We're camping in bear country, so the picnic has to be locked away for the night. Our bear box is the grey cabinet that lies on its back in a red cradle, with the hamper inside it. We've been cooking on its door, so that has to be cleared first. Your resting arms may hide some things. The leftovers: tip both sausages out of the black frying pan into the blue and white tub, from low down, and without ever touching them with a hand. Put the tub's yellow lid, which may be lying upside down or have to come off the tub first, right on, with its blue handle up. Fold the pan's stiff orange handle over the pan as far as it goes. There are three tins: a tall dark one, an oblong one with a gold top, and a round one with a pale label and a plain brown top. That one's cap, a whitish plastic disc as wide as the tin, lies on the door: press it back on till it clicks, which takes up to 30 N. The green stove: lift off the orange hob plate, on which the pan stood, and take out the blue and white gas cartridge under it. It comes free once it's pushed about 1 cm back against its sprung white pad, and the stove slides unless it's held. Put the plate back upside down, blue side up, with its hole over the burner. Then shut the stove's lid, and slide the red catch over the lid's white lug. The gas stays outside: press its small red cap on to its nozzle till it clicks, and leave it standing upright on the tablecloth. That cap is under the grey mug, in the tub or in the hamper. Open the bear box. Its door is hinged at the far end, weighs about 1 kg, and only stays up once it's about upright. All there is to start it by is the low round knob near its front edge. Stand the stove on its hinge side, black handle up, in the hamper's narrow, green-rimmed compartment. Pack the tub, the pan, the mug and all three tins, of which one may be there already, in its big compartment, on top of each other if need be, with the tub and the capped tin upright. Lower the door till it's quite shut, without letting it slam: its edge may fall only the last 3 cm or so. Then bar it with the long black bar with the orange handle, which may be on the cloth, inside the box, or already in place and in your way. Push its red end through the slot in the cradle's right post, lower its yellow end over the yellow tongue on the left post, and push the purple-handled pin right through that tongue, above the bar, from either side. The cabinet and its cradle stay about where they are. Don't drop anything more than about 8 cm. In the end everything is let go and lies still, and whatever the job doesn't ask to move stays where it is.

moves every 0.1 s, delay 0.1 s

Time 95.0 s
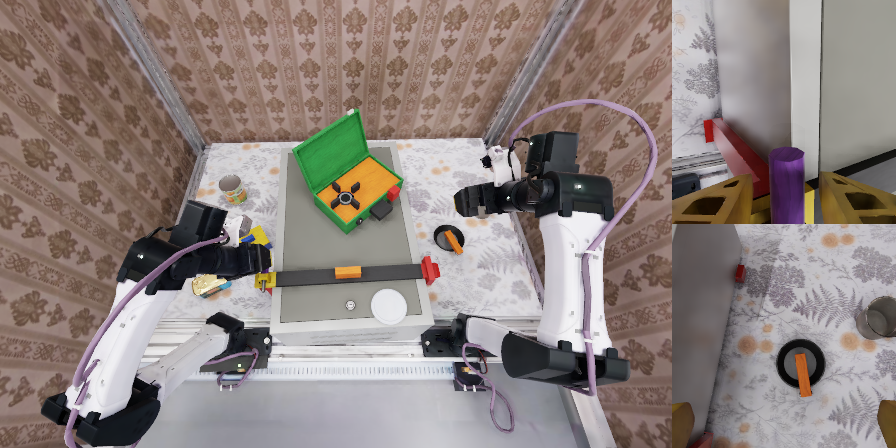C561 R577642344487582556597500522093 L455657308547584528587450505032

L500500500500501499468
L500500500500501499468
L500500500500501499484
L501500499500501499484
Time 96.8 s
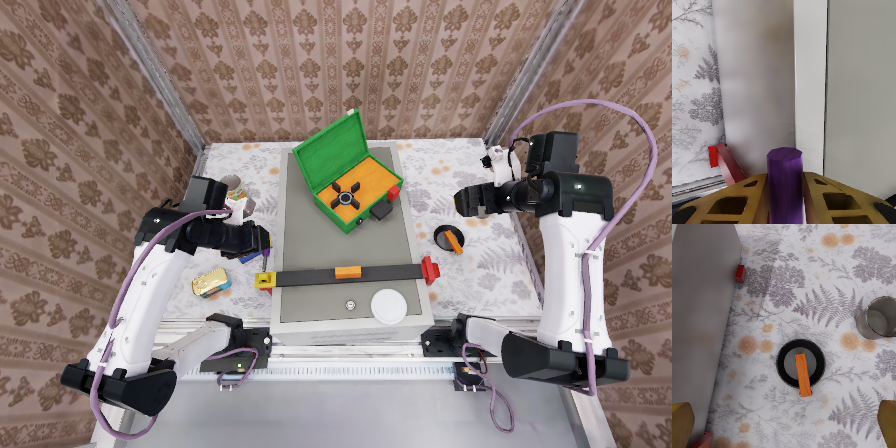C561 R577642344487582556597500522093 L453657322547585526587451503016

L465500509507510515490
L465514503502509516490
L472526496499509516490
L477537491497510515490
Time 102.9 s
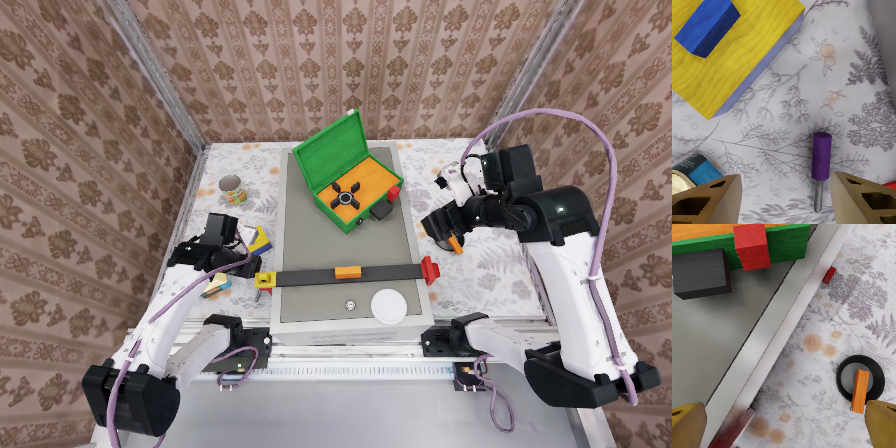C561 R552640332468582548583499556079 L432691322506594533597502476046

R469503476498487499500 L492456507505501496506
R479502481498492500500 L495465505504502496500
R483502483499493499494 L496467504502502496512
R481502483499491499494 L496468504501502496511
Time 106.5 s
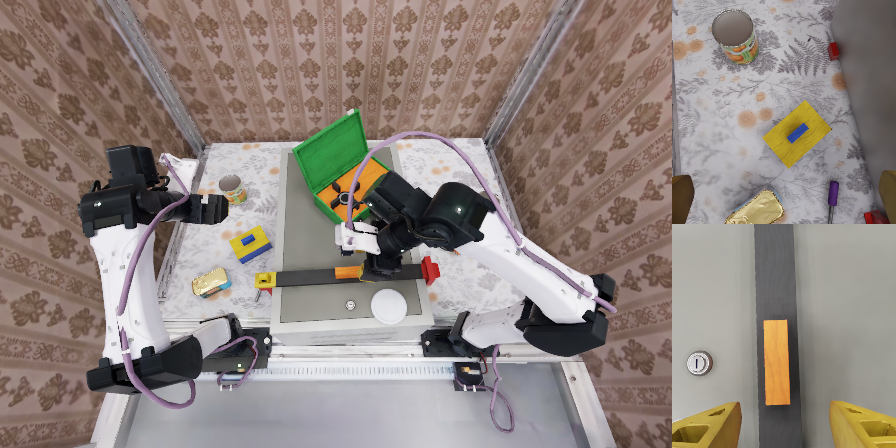C561 R506645304450587498496499600044 L418641339508582557599499487092

R500500497
hold
hold
hold
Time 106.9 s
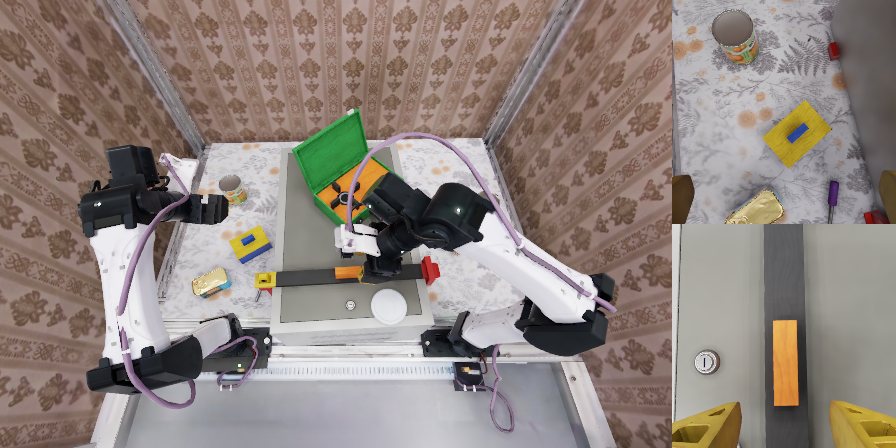C561 R506645303450587497494501600044 L418641339508582557599499487092

R496506501
R492513501502501502500
R489519501502501501500
R487521503
R487513506503503503500
R490507508503504504500
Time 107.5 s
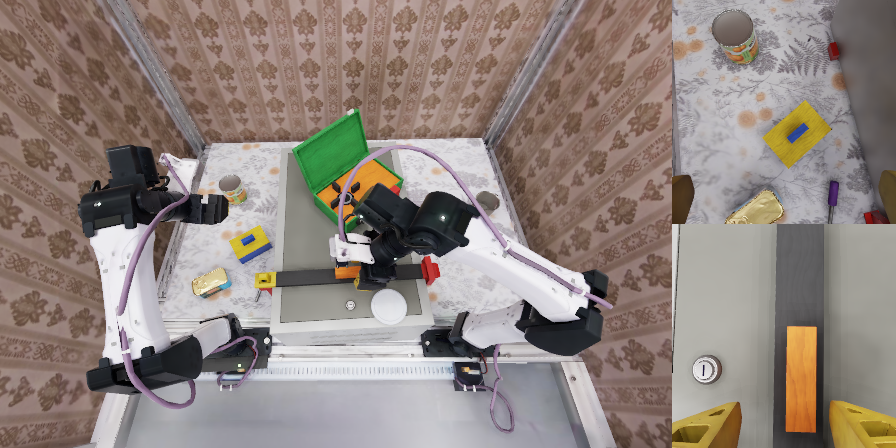C561 R504651301452588494491502600044 L418641339508582557599499487092

R492507508503504503500
R492507507503504503500
R492509506502504502500
R493508506502504502500
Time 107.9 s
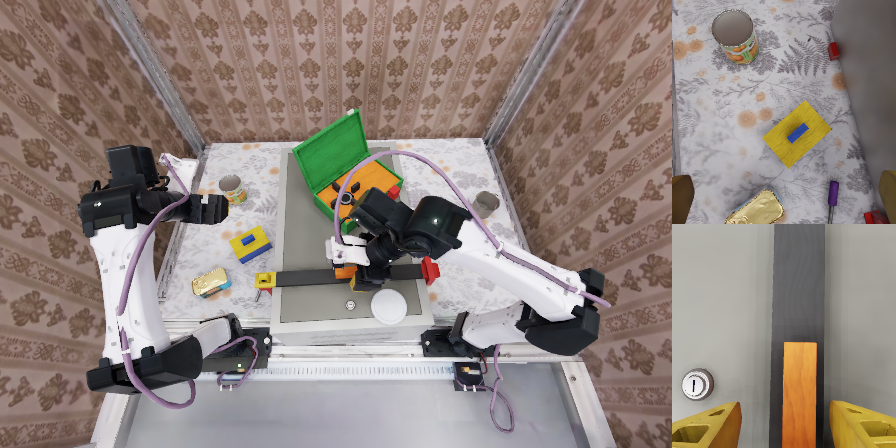C561 R502653301451587494490502600044 L418641339508582557599499487092

R493508507502504502500
R493509507502504501500
R493509507502504501500
R494507507502504501500
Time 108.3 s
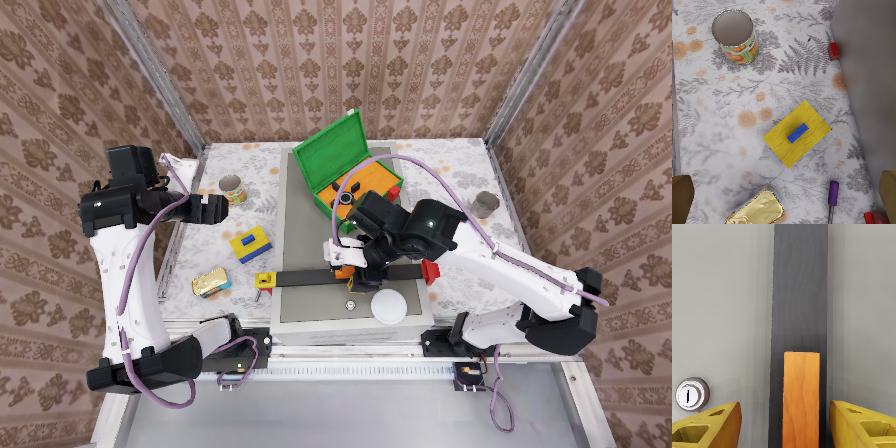C561 R501655301451587494490502599044 L418641339508582557599499487092

R496507507502504500500
R497506507502504500500
R497506507502504500500
R497506507502505500500
R497506507502505500500
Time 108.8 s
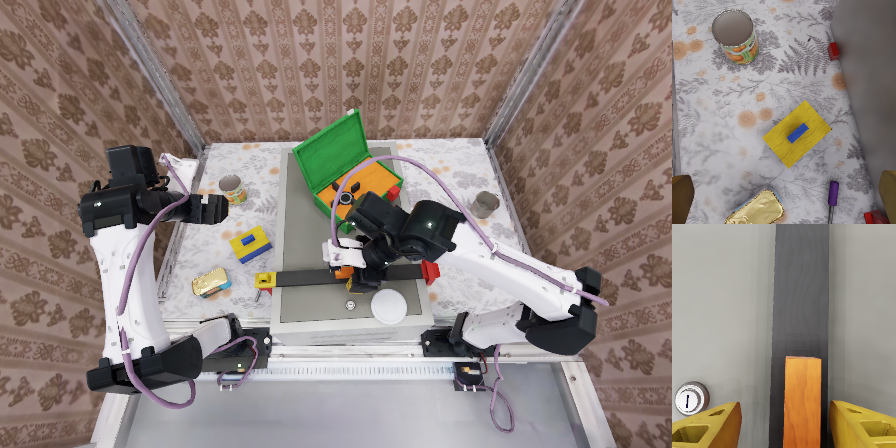C561 R500655301450587494490502599044 L418641339508582557599499487092

R498505507502504500500
R498502505501503500500
R499500503
hold
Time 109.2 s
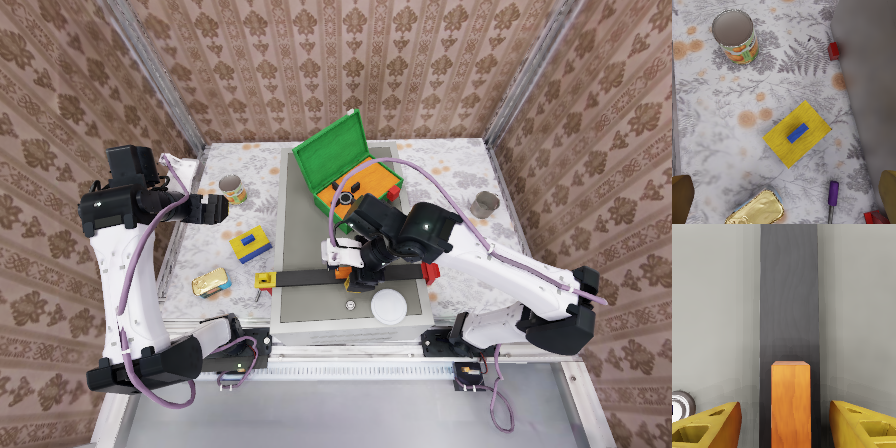C561 R499656302450587496493500600044 L418641339508582557599499487092

hold
hold
hold
R501500500500500500460
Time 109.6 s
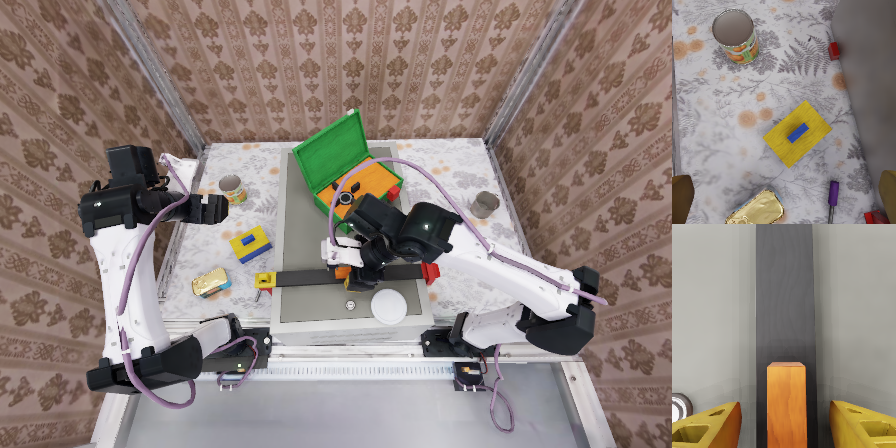C561 R499656303450587497494500600044 L418641339508582557599500487092

R500500500500500500460
R501500500500500500480
R501500500500499500485
R501500500500499500485
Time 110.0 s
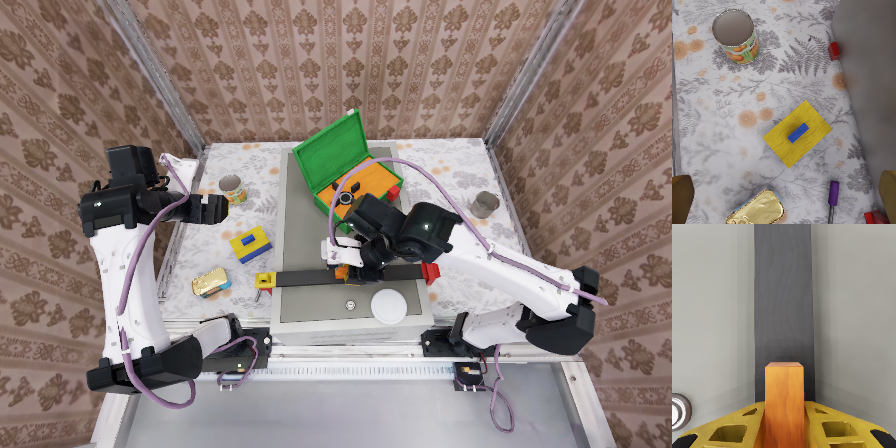C561 R499656303450587497494500600016 L418641339508582557599500487092

R500500499500499500485
R499498499500499501490
R498496499499499502490
R498492499499499505490
R498487499499499507490
R499483498499498510490
R500479498499498512490
R500477498500499512490
R500478497500499512490
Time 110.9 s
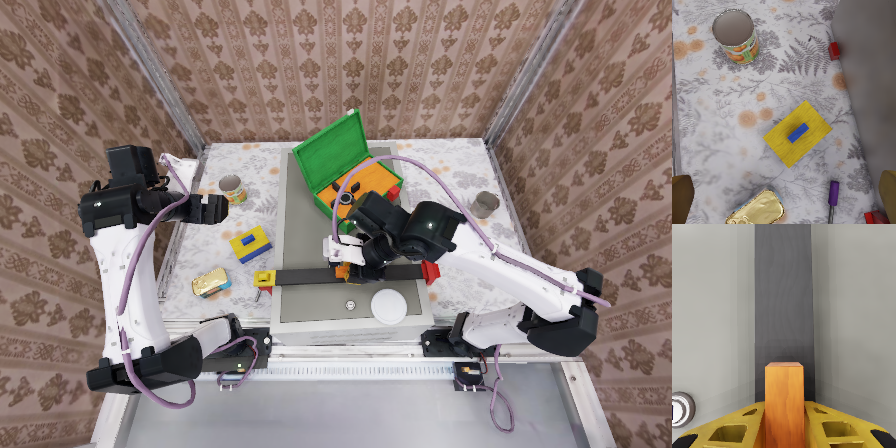C561 R499655303447585496494501600016 L418641339508582557599500487092

R499481498501499510490
R499483498501498509490
R499484498501499507490
R499486498501499507490
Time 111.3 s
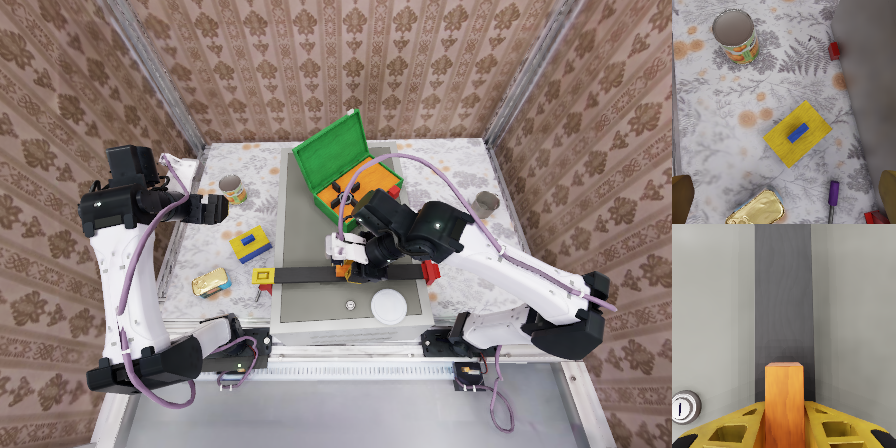C561 R500653303444583496495501600016 L418641339508582557599500487092

R499486498501499507490
R499486498501498506490
R499488498501498506490
R498492498500499504490
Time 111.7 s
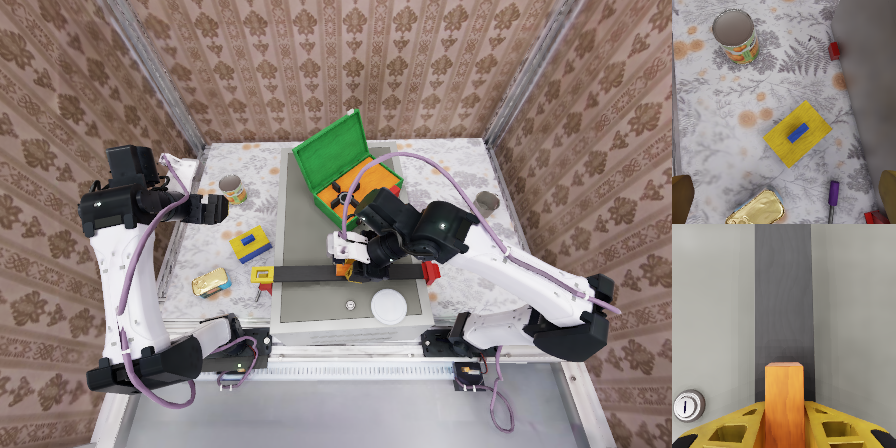C561 R500651303442581496494501600016 L418641339508582557599500487092

R498495498
R498497499
hold
hold
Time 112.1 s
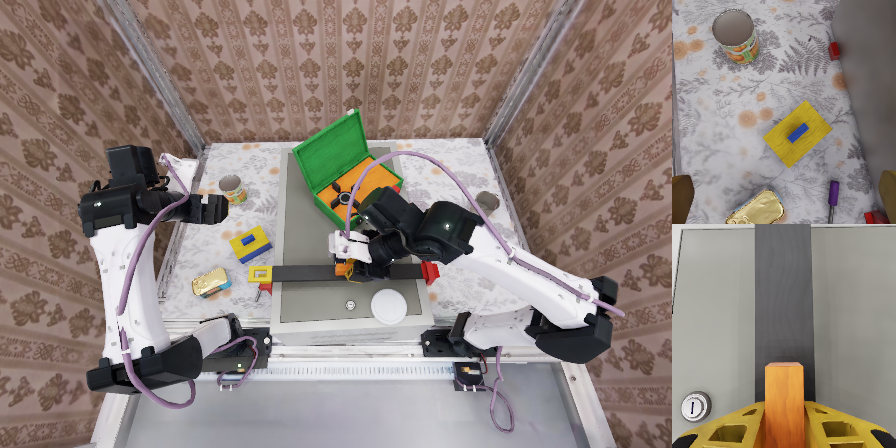C561 R500650302440580496494500600016 L418641339508582557599500487092

hold
R494499500
R489498500
R481497500
R474496500
R469498501499502497490
R468500503499503496490
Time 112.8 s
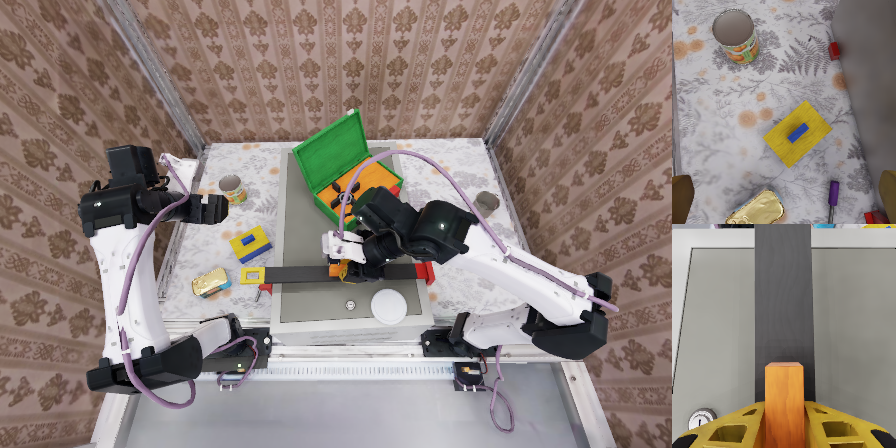C561 R495648301438579494491501600016 L418641339508582557599500487092

R474492505500504496490
R481485505501505496490
R494470509503509500490
R507463513503513502490
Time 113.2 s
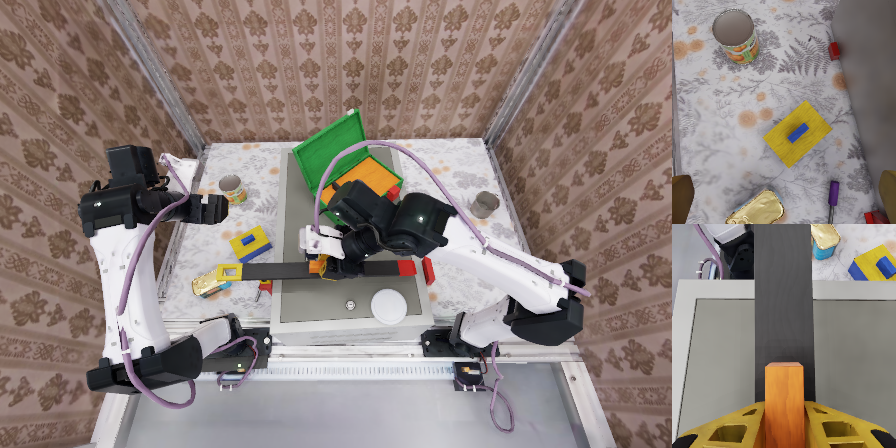C561 R486641301436576495492500600016 L418641339508582557599500487092

R517460519504517505490
R522458524504519507490
R529459533506522509490
R534457539507523510490
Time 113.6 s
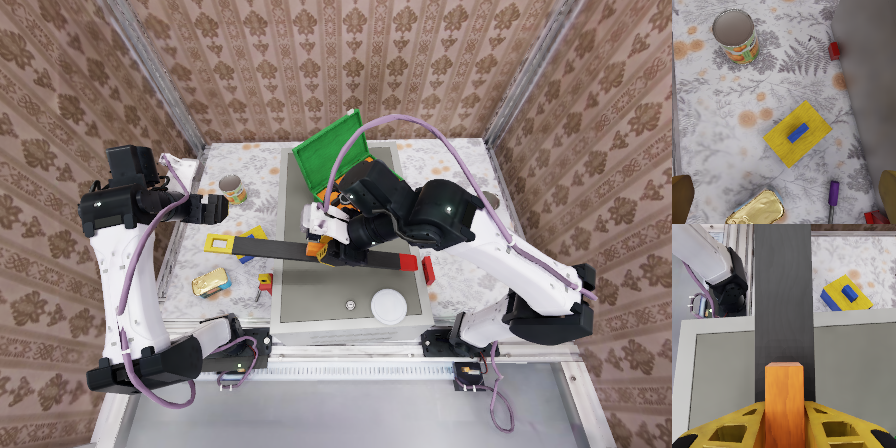C561 R487627306428570505503496600016 L418641339508582557599500487092

R535468542507522508490
R533478544506520506490
R530488544505519504490
R527494544505518503490
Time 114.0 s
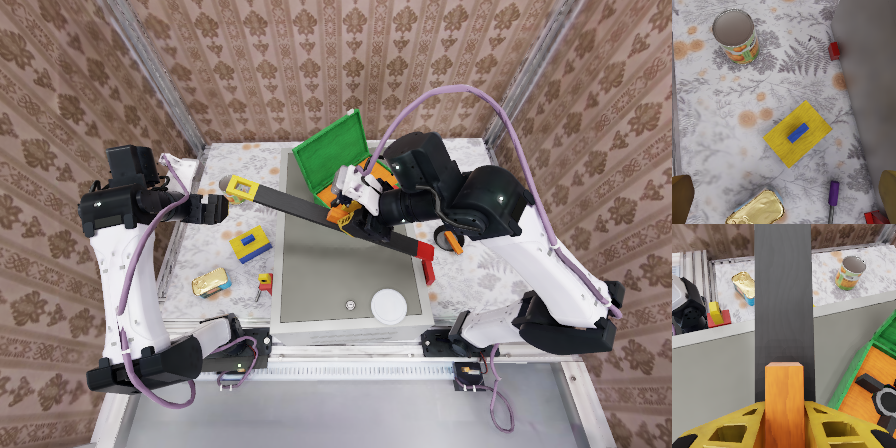C561 R498617318425562523523492597016 L418641339508582557599500487092

R525497543505516502490
R525499543505515502490
R516499531504511502490
R515499530505510502490
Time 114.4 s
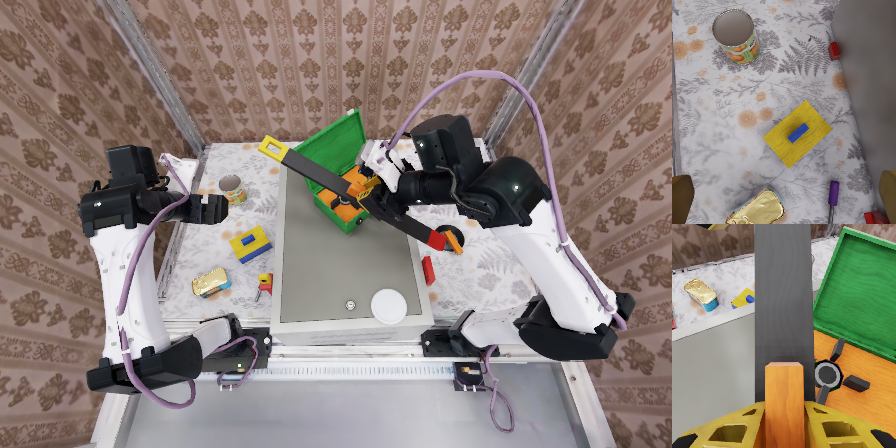C561 R507617331429560537540491591016 L418641339508582557599500487092

R517497532506510502490
R523496539506512502490
R517496530506509502490
R516497530506509502490
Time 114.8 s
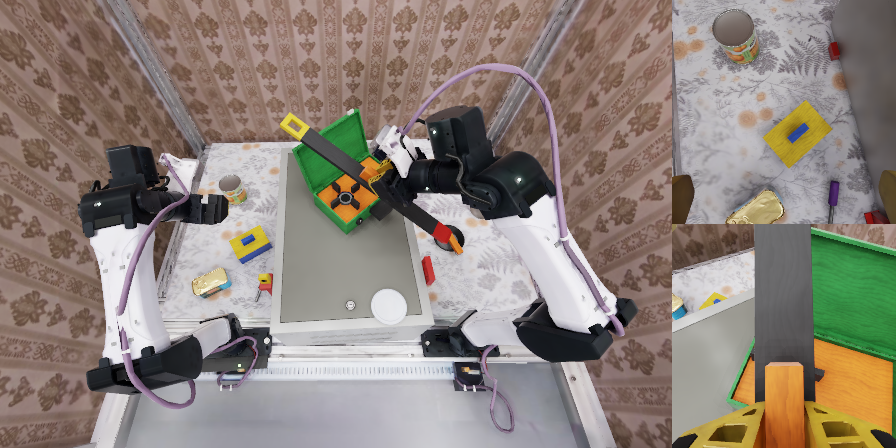C561 R514617340433558547551490585016 L418641339508582557599500487092

R517498532505509502490
R524497540506512502490
R517497531506509501490
R515499532505509501490
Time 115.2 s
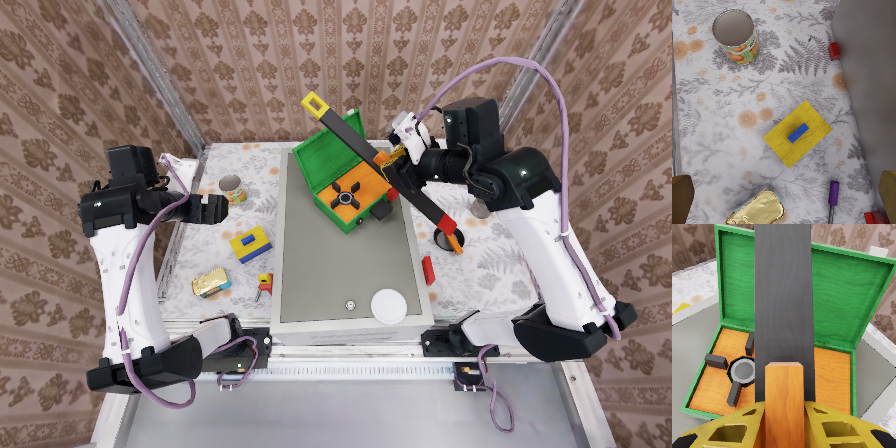C561 R521616349437554556560489579016 L418641339508582557599500487092

R517501536504510501490
R523502545505513501490
R516504538503510500490
R514507539502510500490
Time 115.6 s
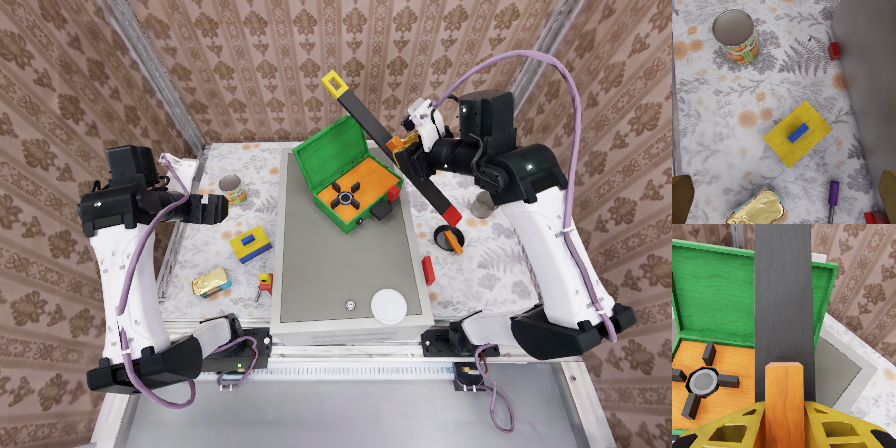C561 R527614357442550564568487572016 L418641339508582557599500487092

R517507542502512500490
R524504549503515501490
R519503540503512501490
R520503541503514501490
